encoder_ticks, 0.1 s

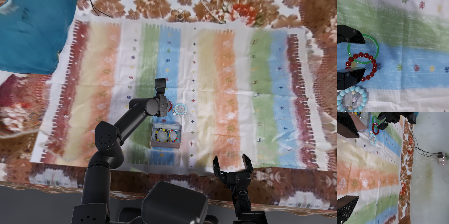R joints 45 -11 -6 -148 -10 25 3, 372 -227 198, 94 14 -30, 16 -99 3, 82. L joints -70 10 -80 -41 112 34 46, 639 98 39, 42 5 -91, 12 -99 0, 19. Camera 54 33 1357, 38 1 -92, 8 -100 2
2558,1927,1977,366,1937,2330,2087,82,1254,2163,1141,1586,3318,2438,2570,19

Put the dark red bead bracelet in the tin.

2558,1927,1977,366,1937,2330,2087,82,1259,2153,1135,1606,3311,2433,2556,20
